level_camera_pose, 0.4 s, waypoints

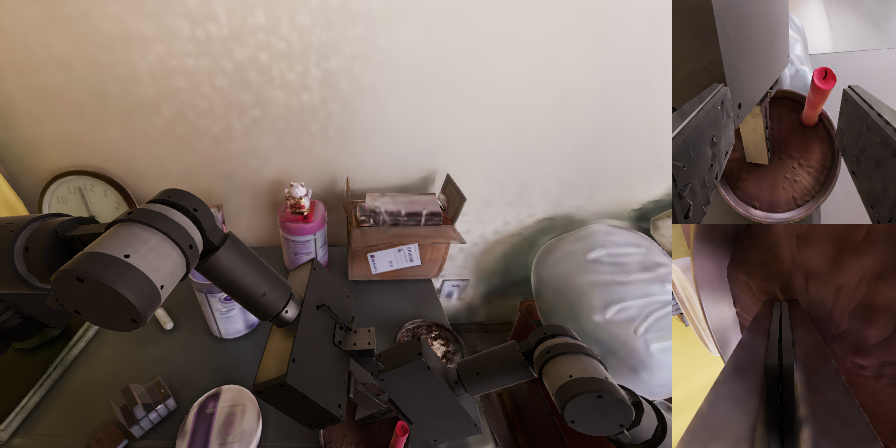R 49 527 223, -76 65 2, 62 73 -28, 0. L 47 378 196, 61 79 -6, -9 0 -100, 40. Base. Camera 583, 0 56 83, 100 0 0
R512632306424565502562573472000 L512594299561579494491500400040 B500500500

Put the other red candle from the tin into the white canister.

R513632306426567502564571470000 L513598292559580490483500401040
